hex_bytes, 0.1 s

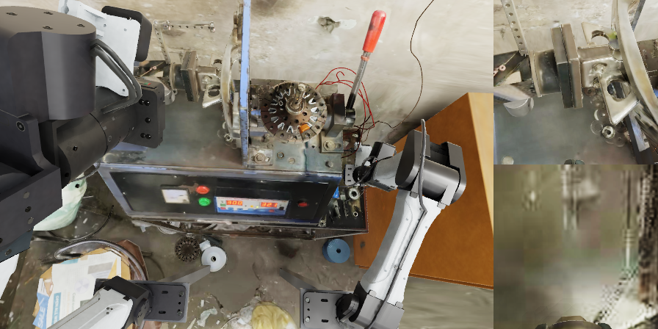R 365 995 254, 2 95 30, 100 -1 -3, 19. L -128 344 201, 16 68 71, 98 -1 -21, 0. Camera 710, 0 96 28, 100 0 0

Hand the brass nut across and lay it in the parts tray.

80180280F800800800DA07FF7FB7FE800800800FFF
